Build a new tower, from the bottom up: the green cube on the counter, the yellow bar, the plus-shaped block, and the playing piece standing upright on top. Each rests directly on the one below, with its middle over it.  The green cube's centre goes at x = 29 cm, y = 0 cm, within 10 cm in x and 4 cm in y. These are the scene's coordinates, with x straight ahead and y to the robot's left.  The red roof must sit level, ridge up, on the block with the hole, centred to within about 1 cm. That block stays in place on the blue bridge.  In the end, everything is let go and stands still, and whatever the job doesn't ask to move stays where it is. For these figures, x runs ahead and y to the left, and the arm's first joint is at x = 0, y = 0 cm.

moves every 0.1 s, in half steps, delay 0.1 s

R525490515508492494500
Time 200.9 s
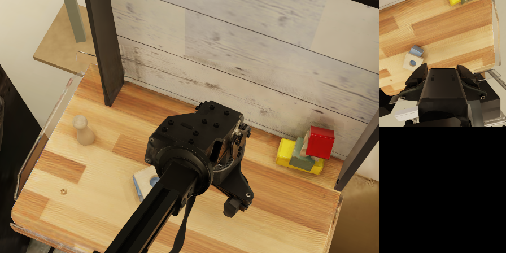C566 R508668304501600494423505563056

R548484531516484488500
R541486525513490489500
R543488524510492492500
R556486531509488490500
R563486535511490488500
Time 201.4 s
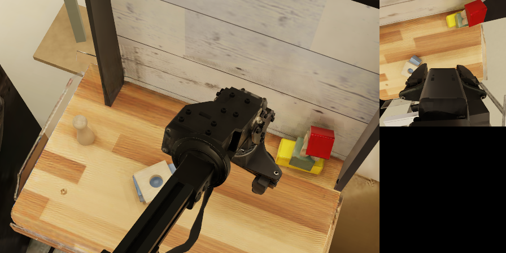C566 R517662309509600504416505554056

R561492535513488491500
R555492535513488491500
R542496528512492495500
R535502524512490493500
R531508523512488493500
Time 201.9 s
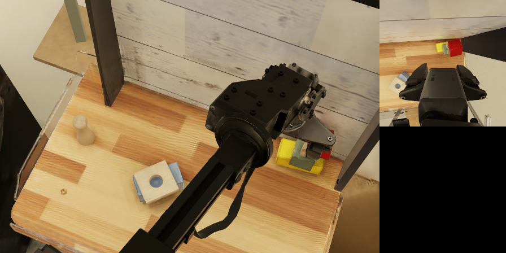C566 R530657316518597515410510543056

R524506519512492495500
R519512515512490493500
R515516514512488493500
R512518509509492496500
R505524503
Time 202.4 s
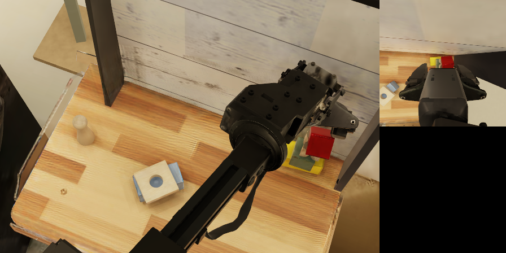C566 R536656321525593528406516532056

R501526502
R501530502
R501530504
R499526504
R498520501
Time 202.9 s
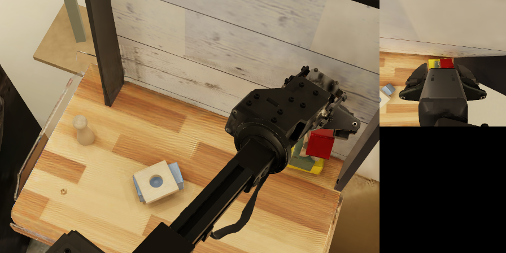C566 R537659322525592529406516530056

R498514501
R498514501
R498514501
R498514501
R498512499
R500506500
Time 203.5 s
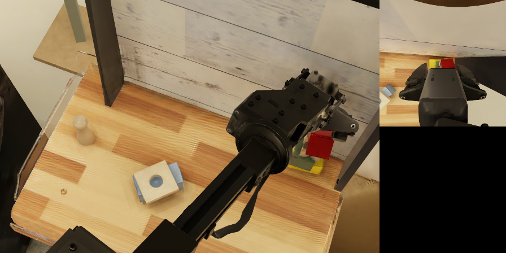C566 R537661322524593529406515531056

hold
hold
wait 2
R506500500
R510502501498500501500
R515502500
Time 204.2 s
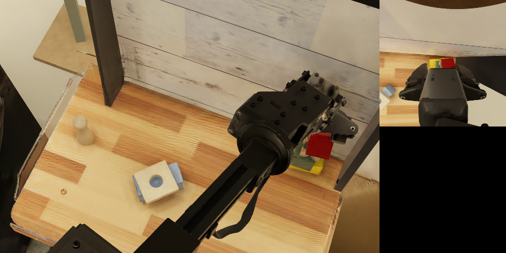C566 R537662322523593528406514532056

R514500502
R506504500
R502508501
R499512498
R499514498498500501500
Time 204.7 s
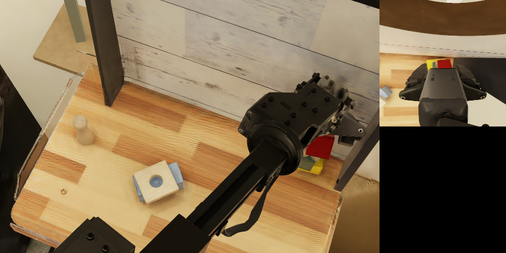C566 R539664322523593528406514532056

R497514497
R499514498
R498514499
R500516500
R498518499
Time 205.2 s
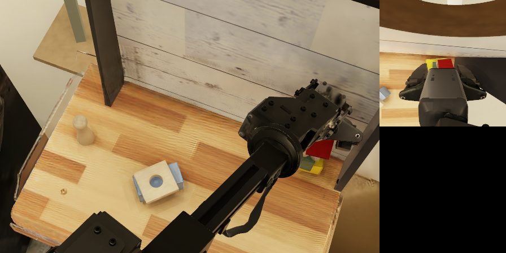C566 R539667321523593527406514532056

R498512499
R498506499
hold
hold
hold
R498502501500498500463
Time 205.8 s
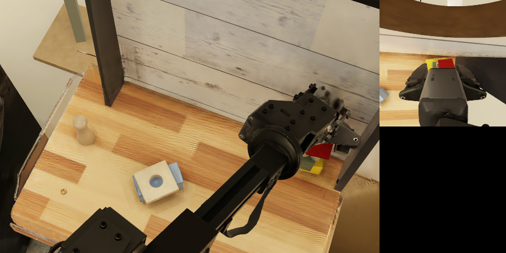C566 R539669321523594527406514532056

R498502499500498500463
R500500500500500500477
R500500500500500500490
R500500500500500500491
R500500500500500500491
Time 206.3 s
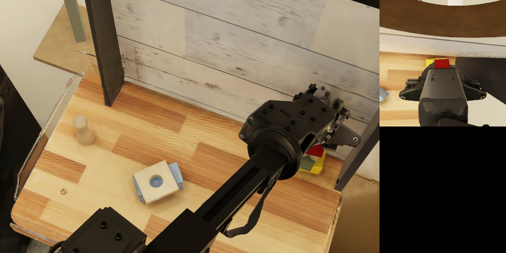C566 R539669321523594527406514531029

R497456510505500495490
R494414523511498488490
R468434512510498492490
R438464498507498498490
R444490492
R451502491498496501490
R449510489497498503490
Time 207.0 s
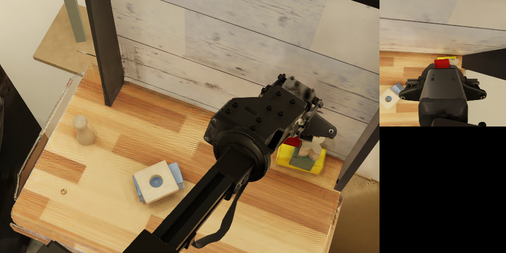C566 R530662321523592531407512534029

R441516487495496503490
R441514487497496503490
R437512490
R430510490502496501490
R430506492
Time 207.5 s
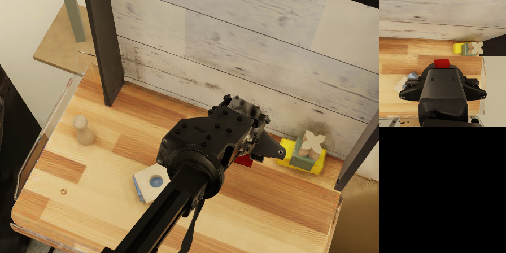C566 R516667317518594528406507534029

R432508493502496501490
R429512494
R436512494504494499490
R443512496504494501490
R453510496504496501490
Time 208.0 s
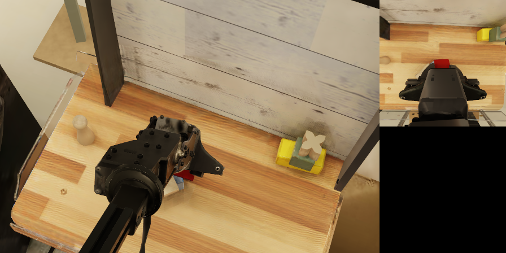C566 R499672315515595529406504535029

R466504497502494501490
R476506498502496501490
R480510499501498502490
R482512497
R485510500501498502490
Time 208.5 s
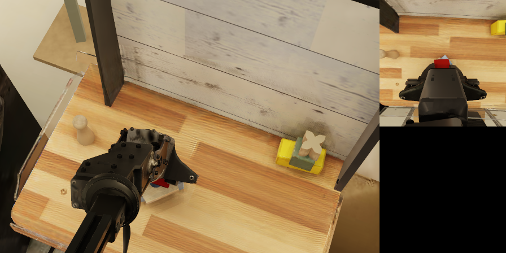C566 R493675314513594530406502533029

R487506501
R494508500
R496512501
R496514501499498498490
R496516499
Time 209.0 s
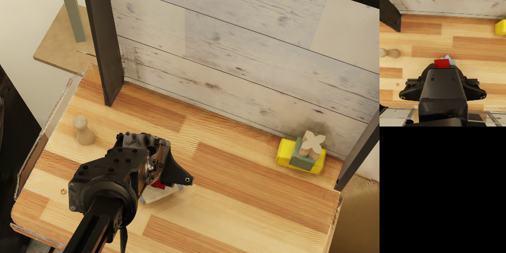C566 R492677314512594531406501533029

R496508501
hold
hold
hold
R497504497
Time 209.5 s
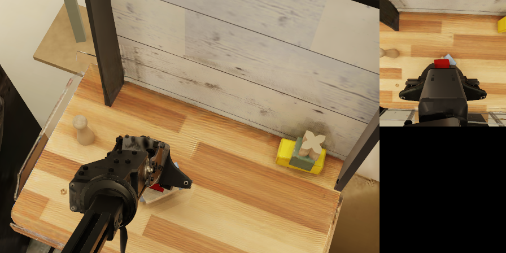C566 R491678314512594531406501534029

R495508495
R496510493498500499490
R497506495498500499520
R498502499498500499520
R498502499498500499513
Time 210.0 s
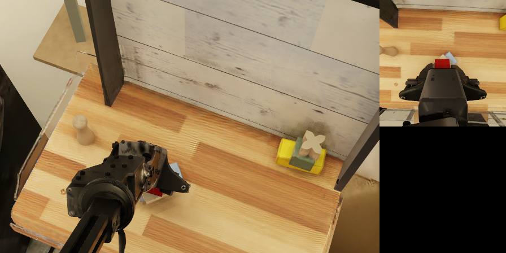C566 R491680313512594530406501534041

hold
hold
hold
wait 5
R500462515508498500500
R500422531517498498500
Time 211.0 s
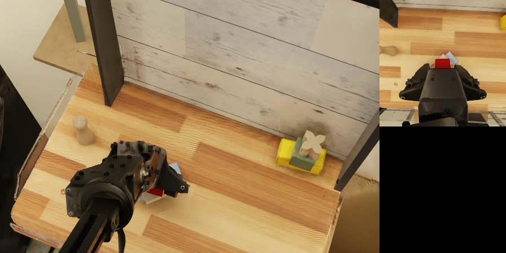C566 R491680313513595530406502533048

R527424530515500500508
R553444518508502500508
R554466506502508501505
R562482502497508503500
R571496498490504506500
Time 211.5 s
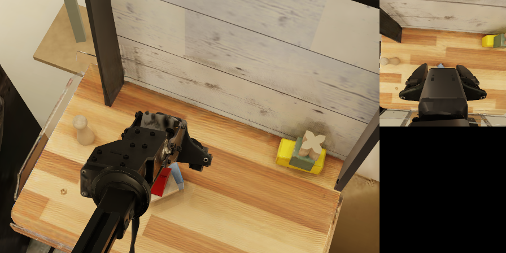C566 R498668317514593535405503530056

R569500497490506506500
R567496503497508505500
R570490510499504504500
R572484510499504504500
R572488508499506504500
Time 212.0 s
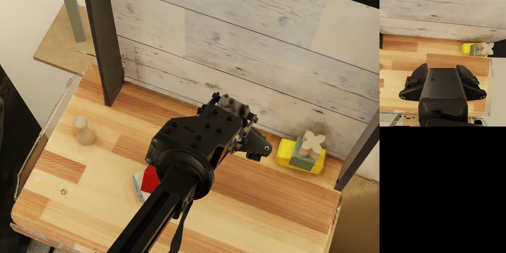C566 R515665319513595530405503530056

R576490509501504502500
R570492508
R563496506501506504500
R552498507499504504500
R536498503
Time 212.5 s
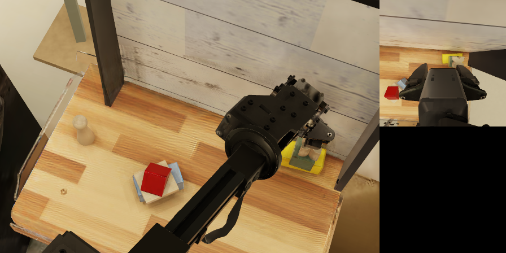C566 R531663321513595529405503531056

R528502503
R529506501
R525506500501502504500
R515510498
R507510498
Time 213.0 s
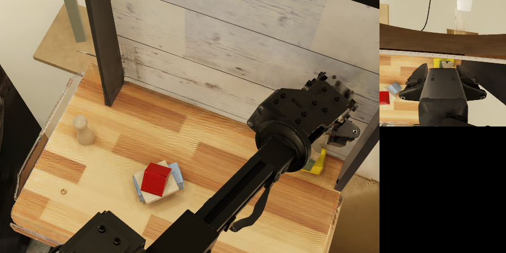C566 R537665322512595527405503531056

R503510497
R501514496
R500516494
R502512494
R503506497
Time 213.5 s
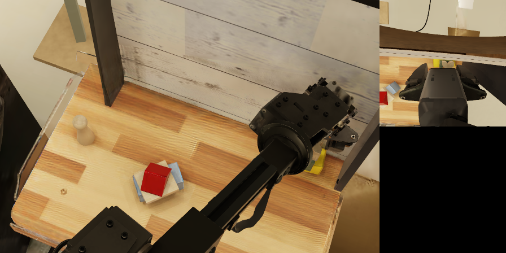C566 R536668322511596526405502531056

R503504497
R503502497
R503502497
hold
hold
hold
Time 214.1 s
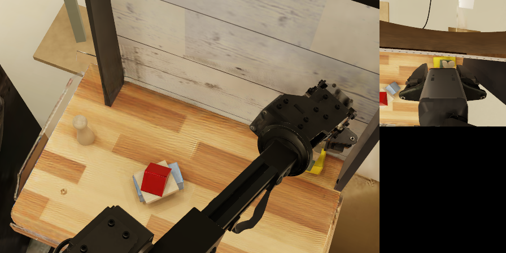C566 R536668322510596527405501531056

hold
hold
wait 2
R500510500498500501500
R500518500
R500520500
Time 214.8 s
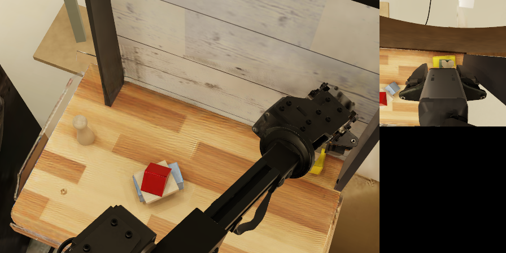C566 R537669321510596527405501532056

R500518500
R498516499
R500516500500502500500
R500518500
R498514501
